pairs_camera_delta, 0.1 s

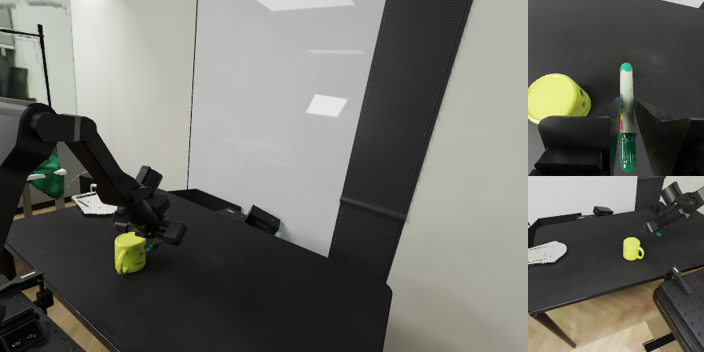R -299 178 751, 5 58 81, 97 18 -19, 13. Camera 553, 13 -95 -27

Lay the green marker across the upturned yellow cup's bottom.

position x=-4 y=-2 z=+1 rotation rx=+0.3 ry=-0.7 rz=-0.2 grip=-5
